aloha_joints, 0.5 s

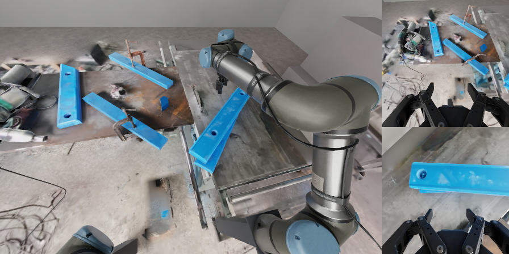R joints -76 -135 -57 -88 80 145, 760 -374 131, -13 -22 -97, -76 65 -5, 88. L joints -46 -55 -109 -86 72 40, 377 433 432, 47 -2 -88, 0 -100 2, 88. Camera 151 8 705, 52 -18 -84, -19 -98 9
[-0.810, -0.955, -1.903, -1.505, 1.253, 0.692, 1.00, -1.326, -2.348, -0.992, -1.531, 1.388, 2.539, 1.00]

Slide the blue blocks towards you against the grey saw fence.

[-0.810, -0.955, -1.903, -1.505, 1.253, 0.692, 1.00, -1.397, -2.529, -0.715, -1.710, 1.353, 2.453, 1.00]
